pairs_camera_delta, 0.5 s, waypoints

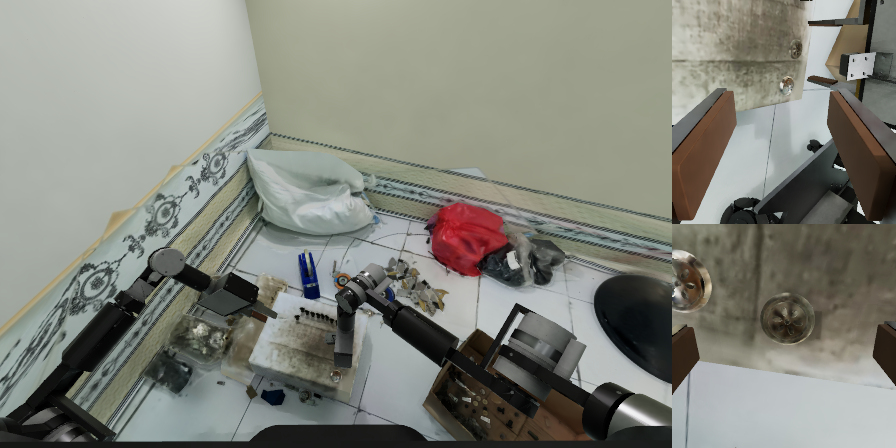R 26 364 915, 1 67 74, 11 -74 67, 74. L -180 243 841, 70 55 46, 70 -39 -60, 38. Base. Camera 1072, -1 -67 -75

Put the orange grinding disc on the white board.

R: position x=+0 y=-8 z=-9 rotation rx=+0.0 ry=-0.4 rz=+0.2 grip=+1 | L: position x=+0 y=+0 z=+0 rotation rx=-0.1 ry=+0.1 rz=+0.0 grip=+1 | base forward=+0 left=+0 turn_left=+0.0
